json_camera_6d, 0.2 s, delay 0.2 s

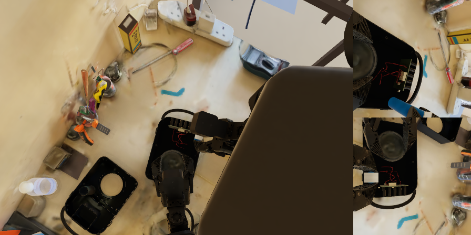R 61 56 870, -44 5 89, 25 -95 18, 19. L -15 116 943, -7 -60 79, 100 -10 2, 59. Camera 995, 0 -19 -98
{"right": {"position": [0.061, 0.056, 0.870], "rotation": [-0.859, -0.309, -0.408, 0.254, -0.949, 0.185], "gripper": 0.019}, "left": {"position": [-0.015, 0.116, 0.943], "rotation": [-0.065, -0.791, -0.608, 0.995, -0.097, 0.020], "gripper": 0.059}}

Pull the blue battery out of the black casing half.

{"right": {"position": [0.119, 0.051, 0.895], "rotation": [-0.863, -0.304, -0.403, 0.247, -0.951, 0.188], "gripper": 0.000}, "left": {"position": [-0.014, 0.116, 0.943], "rotation": [-0.065, -0.791, -0.608, 0.995, -0.097, 0.020], "gripper": 0.059}}
